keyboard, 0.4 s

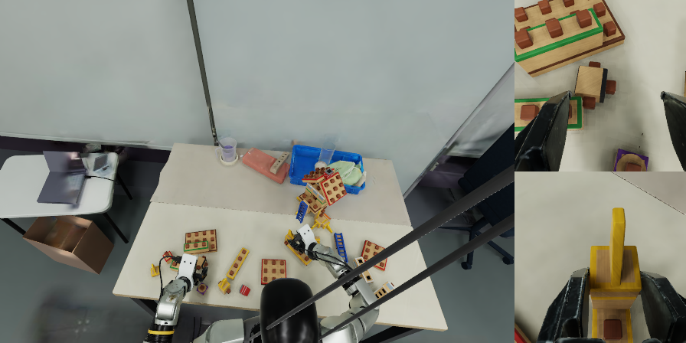R 170 951 475, -54 55 64, 77 2 64, 31. L -183 918 347, 21 63 75, 97 -2 -25, 56. Camera 1016, 2 75 66, 100 -3 0

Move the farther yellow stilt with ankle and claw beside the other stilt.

R> k1 x31 L> d26 f11 s34 i3 e10 l2 x1
